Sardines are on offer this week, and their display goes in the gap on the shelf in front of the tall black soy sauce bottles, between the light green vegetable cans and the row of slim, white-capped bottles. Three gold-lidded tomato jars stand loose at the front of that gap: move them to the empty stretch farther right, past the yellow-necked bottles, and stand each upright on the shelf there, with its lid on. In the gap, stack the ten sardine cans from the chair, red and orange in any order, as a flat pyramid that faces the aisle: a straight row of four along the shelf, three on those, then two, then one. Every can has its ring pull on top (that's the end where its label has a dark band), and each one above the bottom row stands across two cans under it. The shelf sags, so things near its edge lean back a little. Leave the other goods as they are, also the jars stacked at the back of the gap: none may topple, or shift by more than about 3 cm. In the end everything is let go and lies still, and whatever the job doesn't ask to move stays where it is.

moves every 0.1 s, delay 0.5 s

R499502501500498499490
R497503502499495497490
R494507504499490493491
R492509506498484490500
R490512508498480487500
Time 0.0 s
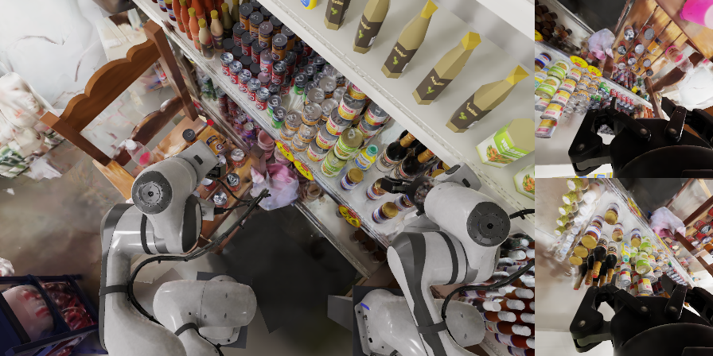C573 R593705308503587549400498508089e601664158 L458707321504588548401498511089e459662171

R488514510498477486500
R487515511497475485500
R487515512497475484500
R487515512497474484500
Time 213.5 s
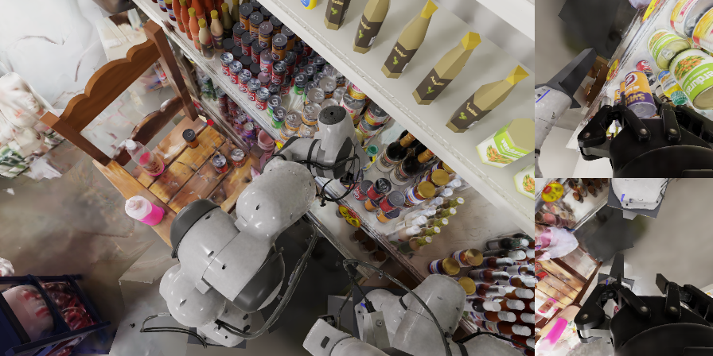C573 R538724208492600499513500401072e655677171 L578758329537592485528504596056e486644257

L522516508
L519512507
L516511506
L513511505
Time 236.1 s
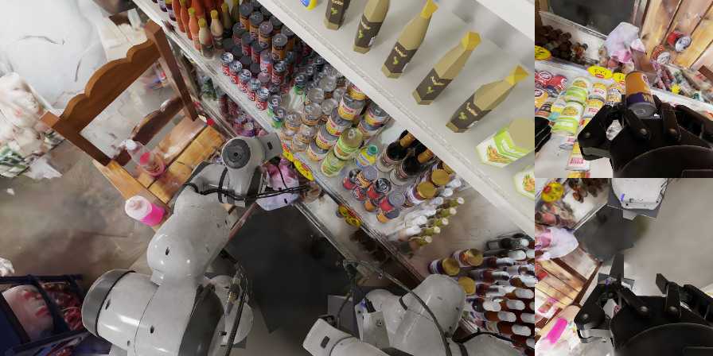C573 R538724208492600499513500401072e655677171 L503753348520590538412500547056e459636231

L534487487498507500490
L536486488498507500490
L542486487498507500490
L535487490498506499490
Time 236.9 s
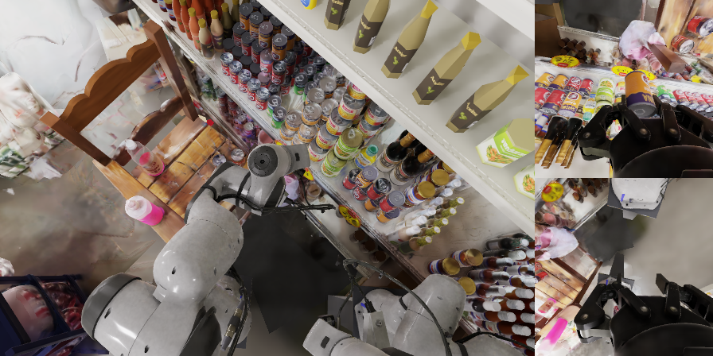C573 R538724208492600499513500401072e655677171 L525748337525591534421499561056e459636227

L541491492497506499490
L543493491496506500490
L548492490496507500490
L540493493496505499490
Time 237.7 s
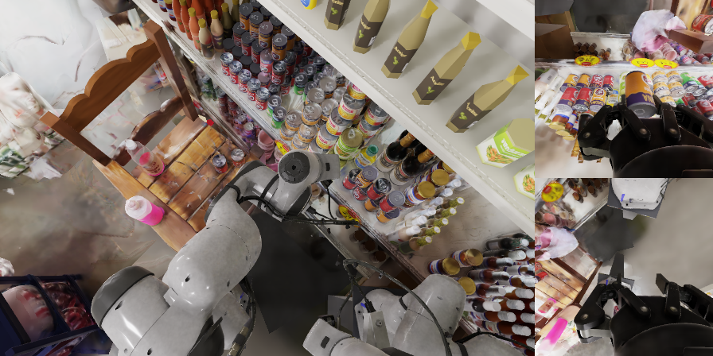C573 R538724208492600499513500401072e655677171 L544744330529591531430498571056e461636227

L543493492496506500490
L545494491496506499490
L550493489496507499490
L542494491496506499490
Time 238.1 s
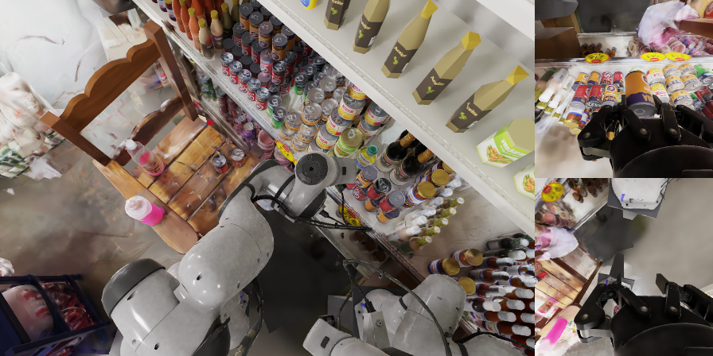C573 R538724208492600499513500401072e655677171 L557742325532591528436499577056e464636230

L543494491496506500490
L545493490496507500490
L550492489496508500490
L542494491496506500490
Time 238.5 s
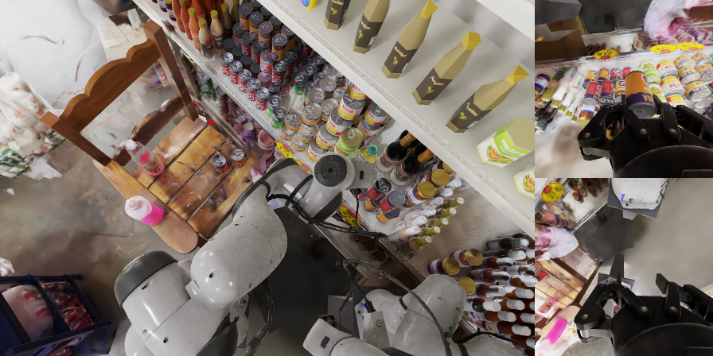C573 R538724208492600499513500401072e655677171 L568740322533591525442499581056e468636232

L544496492496506500490
L546497493496507500490
L551497492496507500490
L553502497496507500490
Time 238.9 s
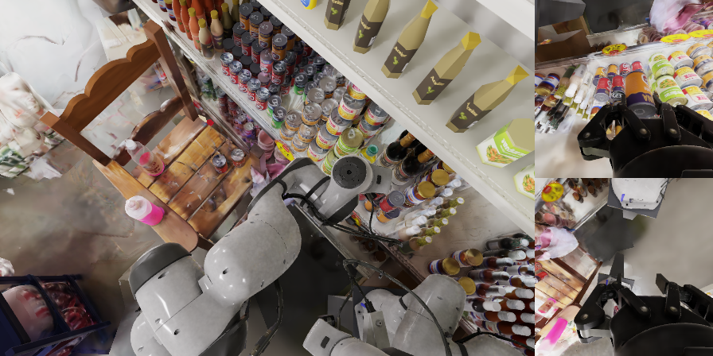C573 R538724208492600499513500401072e655677171 L577739318535591523447499584056e471637235

L551507502496505501490
L545511507497504501490
L537515510497502501490
L529515511
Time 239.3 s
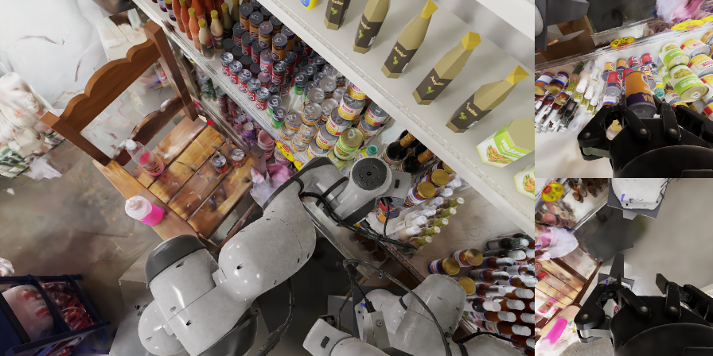C573 R538724208492600499513500401072e655677171 L590737314536591520453500588056e477638239

L523514510
L520511509
L517507508
L514506507
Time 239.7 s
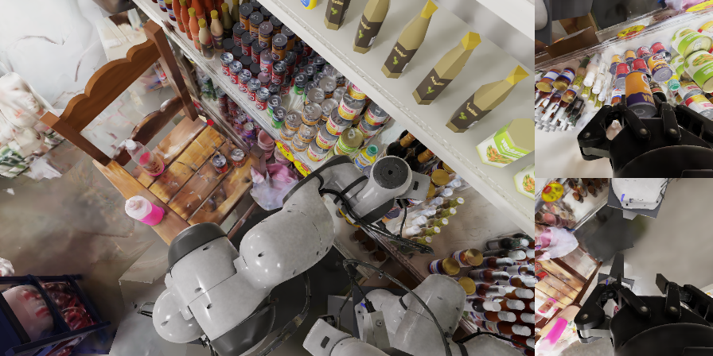C573 R538724208492600499513500401072e655677171 L601739313538591517457501590056e484640243

L512506506
L510507505
L509508505
L509507505
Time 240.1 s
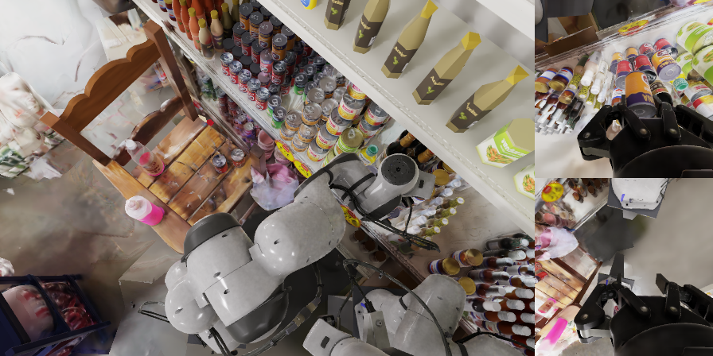C573 R538724208492600499513500401072e655677171 L606744315536592515457502590056e489642248

L508505505
L508502504
L507500504
L507499504
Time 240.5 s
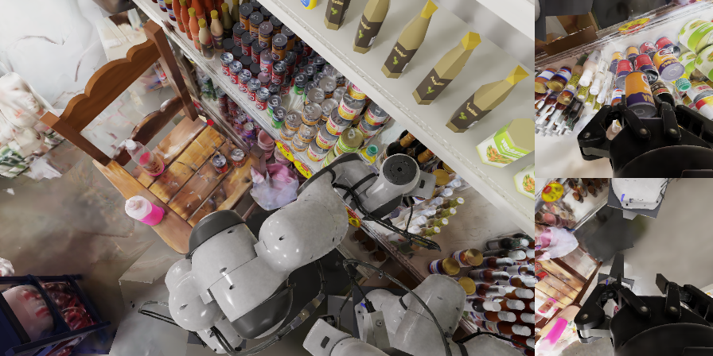C573 R538724208492600499513500401072e655677171 L606746315536592515457502590056e490643249

L507499504
L506500504
L505500503
L503501502
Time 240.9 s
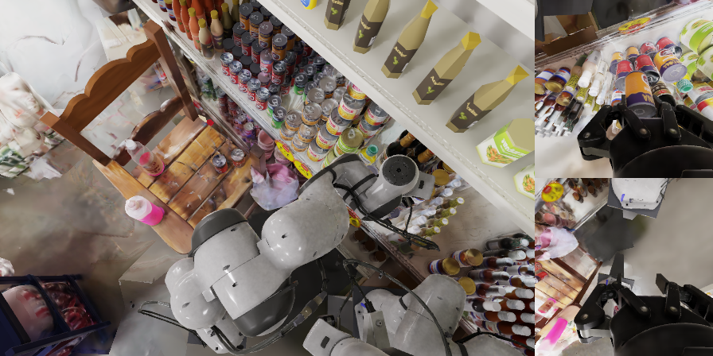C573 R538724208492600499513500401072e655677171 L607747315536592515457502590056e491643249

hold
hold
hold
L498499500
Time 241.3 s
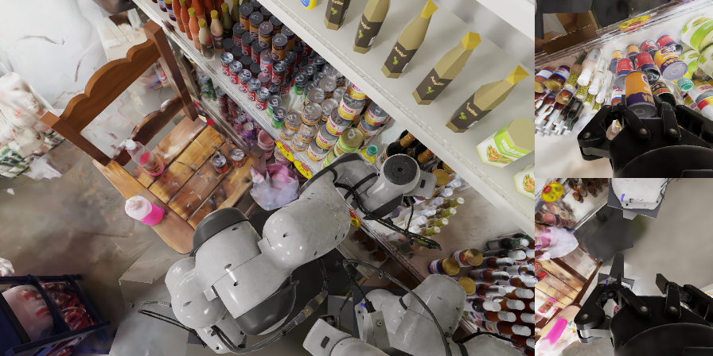C573 R538724208492600499513500401072e655677171 L608747316537592515457503590056e492644250

L498499500
L498499500
L498499500
L498499500
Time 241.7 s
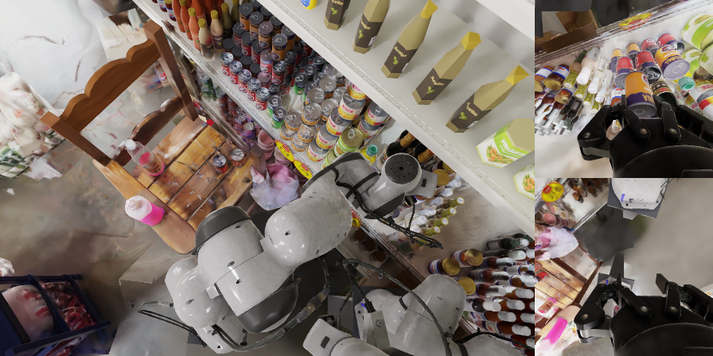C573 R538724208492600499513500401072e655677171 L609747316537592515457503590056e493644251

L498499499
L498499499
L498499499
L498499499500500500516
L498499499500500500516
L498499499500500500516
L498500499500500500509
L498502498
L498504498
L498504498
L498503499
